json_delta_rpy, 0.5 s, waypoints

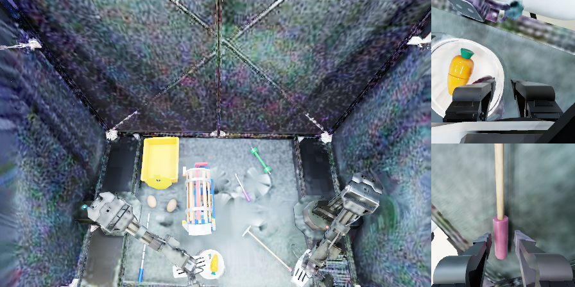R -236 -341 17, -24 9 -97, 75 -61 -24, 27. L -226 79 41, -13 -18 -98, -30 94 -13, 21. Camera -225 -6 1236, 45 2 -89, 2 -100 -1

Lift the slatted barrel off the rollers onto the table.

{"right": {"position": {"x": 22.1, "y": 2.4, "z": 51.6}, "rotation": {"roll": 0.7, "pitch": 0.8, "yaw": -8.8}, "grip": 0.42}, "left": {"position": {"x": 4.6, "y": 7.1, "z": 51.1}, "rotation": {"roll": 0.0, "pitch": 0.0, "yaw": -0.4}, "grip": 0.33}}
